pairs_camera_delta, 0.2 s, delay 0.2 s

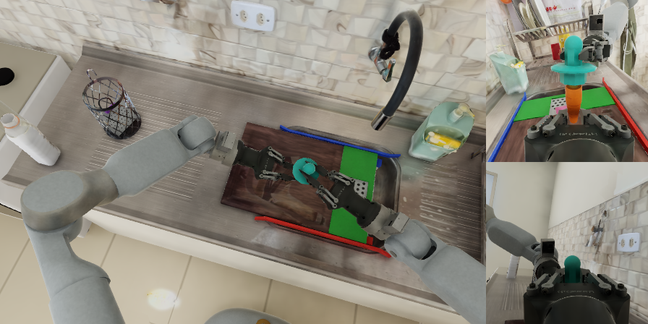R 153 15 778, -80 -60 8, 60 -77 21, 24. L 151 38 866, 92 34 18, -30 93 -22, 21. Camera 1025, 0 -41 -91

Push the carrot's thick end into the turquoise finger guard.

R: position x=+0 y=+0 z=+0 rotation rx=+0.0 ry=+0.0 rz=+0.1 grip=-24 | L: position x=+1 y=-2 z=-9 rotation rx=+0.4 ry=-0.8 rz=+0.3 grip=-21
